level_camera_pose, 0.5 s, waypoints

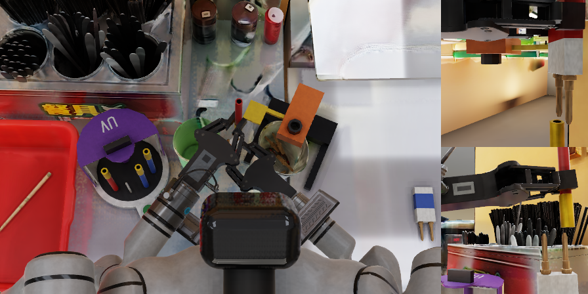R 29 1053 352, -72 0 69, 69 0 72, 38. L 28 918 363, 61 -13 78, -79 0 61, 11. Camera 1220, 0 95 33, 100 0 0
R507763338428500569569500572038 L507729341561487578421500561011

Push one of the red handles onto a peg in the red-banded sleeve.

R507763338428500569569500572000 L506729340561485578421500561000
